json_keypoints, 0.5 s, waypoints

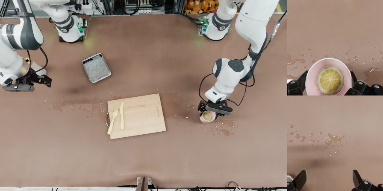R 503 -532 225, 1 -3 -100, 1 -100 3, 85. L 640 369 75, 45 -11 -89, -24 -97 0, 75. Camera 861 26 1043, -34 -2 -94, 0 100 -2
{"right": {"points": [501.6, -527.6, 344.4, 502.4, -479.0, 222.8, 503.7, -584.0, 226.2]}, "left": {"points": [585.5, 382.8, 181.0, 628.2, 323.4, 74.7, 650.8, 415.4, 74.6]}}

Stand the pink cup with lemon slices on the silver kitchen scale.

{"right": {"points": [535.1, -412.2, 324.7, 533.4, -358.5, 205.2, 555.1, -461.4, 204.9]}, "left": {"points": [518.5, 274.6, 214.5, 557.2, 227.5, 107.6, 579.2, 277.6, 107.4]}}
